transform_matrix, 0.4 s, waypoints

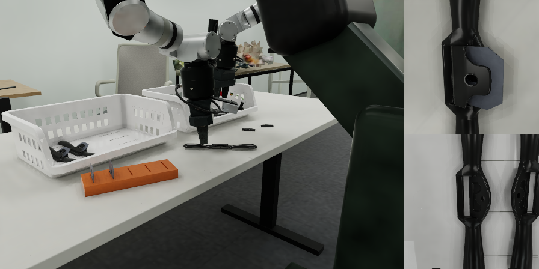R 384 -278 88, 11 0 -99, 0 -100 0, 37. L 194 24 41, -8 -7 -99, -66 75 0, 52. Camera -387 640 307, 66 -69 -30, -73 -69 0
right matrix: 0.994 0.003 0.106 0.384 0.002 -1.000 0.005 -0.278 0.106 -0.004 -0.994 0.088; gripper: 0.037
left matrix: -0.749 -0.658 -0.080 0.194 -0.654 0.753 -0.072 0.024 0.108 -0.001 -0.994 0.041; gripper: 0.052

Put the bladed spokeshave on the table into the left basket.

right matrix: 0.994 0.003 0.107 0.384 0.002 -1.000 0.004 -0.278 0.107 -0.003 -0.994 0.088; gripper: 0.038
left matrix: -0.744 -0.664 -0.079 0.197 -0.660 0.748 -0.072 0.023 0.107 -0.002 -0.994 0.013
